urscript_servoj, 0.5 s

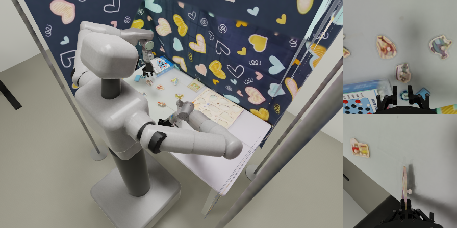R joints 68 44 -102 -110 142 41 -32, 217 -16 42, -29 50 -82, 30 -76 -57, 3. L joints -104 51 127 -83 -18 12 -65, 452 324 84, 1 1 -100, -97 25 -1, 21. Camera -247 -557 1118, 43 42 -80, 70 -72 0
servoj([1.1882, 0.7600, -1.7812, -1.9217, 2.4804, 0.7118, -0.5508]) # right
rq_move(244) # right
servoj([-1.8170, 0.8815, 2.2168, -1.4500, -0.3087, 0.2062, -1.1417]) # left
rq_move(178) # left

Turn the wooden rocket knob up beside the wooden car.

servoj([1.1762, 0.7730, -1.7501, -1.9374, 2.5025, 0.7243, -0.5789]) # right
rq_move(255) # right
servoj([-1.8593, 0.8957, 2.2109, -1.4685, -0.3106, 0.2117, -1.1787]) # left
rq_move(175) # left
